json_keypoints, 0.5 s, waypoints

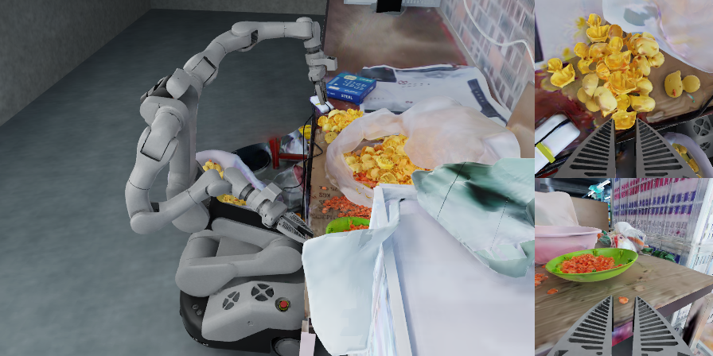R 476 -295 53, 83 -47 -30, -48 -88 4, 31. L 521 590 139, 24 -9 -97, -30 -95 1, 29. Camera 468 -1489 1102, -9 82 -56, 99 10 0
{"right": {"points": [376.2, -238.9, 89.1, 488.0, -273.1, 52.2, 463.6, -317.6, 54.1]}, "left": {"points": [491.9, 599.8, 255.2, 513.8, 566.3, 139.5, 528.5, 612.7, 139.0]}}

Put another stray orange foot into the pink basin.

{"right": {"points": [377.1, -237.8, 90.4, 489.8, -270.9, 54.6, 464.9, -316.6, 56.4]}, "left": {"points": [492.2, 628.1, 207.2, 513.1, 596.8, 90.9, 527.0, 640.6, 90.7]}}
